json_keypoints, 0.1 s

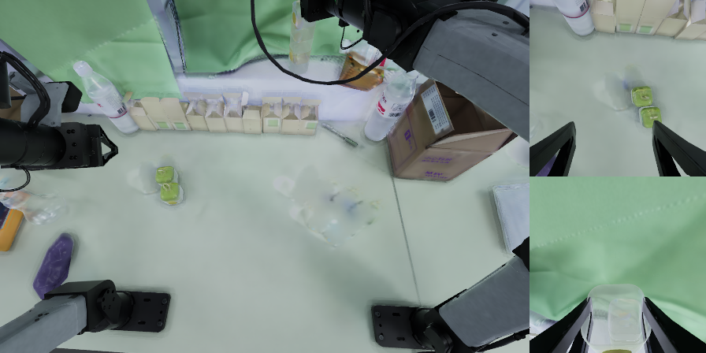R 533 -53 348, 90 39 -21, 40 -92 -1, 45. L 266 338 199, 48 4 -87, 10 -99 1, 71. Camera 51 1 548, 45 4 -89, 5 -100 -2
{"right": {"points": [425.2, -99.4, 373.5, 519.9, -23.1, 348.1, 545.6, -82.7, 347.7]}, "left": {"points": [208.1, 332.4, 304.1, 270.7, 292.5, 199.4, 261.6, 382.8, 198.9]}}

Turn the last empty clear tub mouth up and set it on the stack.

{"right": {"points": [435.7, -96.7, 363.2, 533.7, -26.0, 338.0, 555.4, -80.3, 337.6]}, "left": {"points": [208.2, 332.4, 304.0, 270.8, 291.8, 199.3, 261.6, 383.5, 198.8]}}
